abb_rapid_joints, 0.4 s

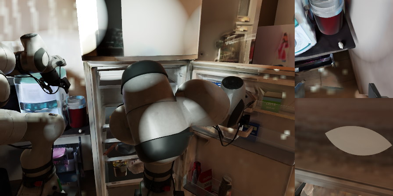R joints -20 -61 -65 -168 -53 156 -10, 221 -617 409, 60 -32 -73, -47 -88 1, 77. L joints 7 -64 4 -163 -2 128 10, 352 303 518, 50 -1 -87, 0 -100 2, 89. Camera -643 -238 812, 95 4 -30, 5 -100 0
T_ROB_R: MoveAbsJ [-20.0,-61.3,-64.6,-167.9,-53.0,155.9,-9.9], vmax, fine, tool0;
T_ROB_R: g_MoveTo 77.2;
T_ROB_L: MoveAbsJ [7.4,-63.8,4.2,-162.8,-2.2,127.9,9.9], vmax, fine, tool0;
T_ROB_L: g_MoveTo 88.9;

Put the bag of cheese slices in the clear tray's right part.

T_ROB_R: MoveAbsJ [-21.0,-77.8,-73.2,-168.8,-49.7,150.7,-26.8], vmax, fine, tool0;
T_ROB_R: g_MoveTo 37.0;
